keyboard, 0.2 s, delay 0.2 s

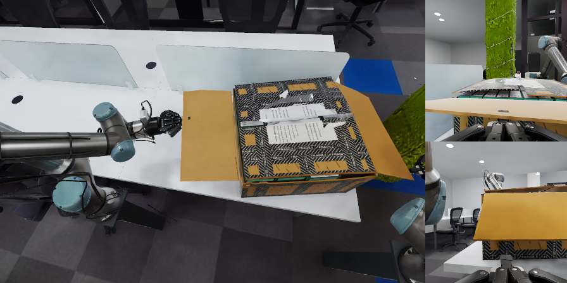R 710 796 271, -100 0 -3, -3 0 100, 0. L -164 641 466, 99 1 17, 17 0 -99, 0. Camera 879, -8 87 49, 100 10 0

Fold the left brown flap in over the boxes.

L> d23 r30 k1 j3
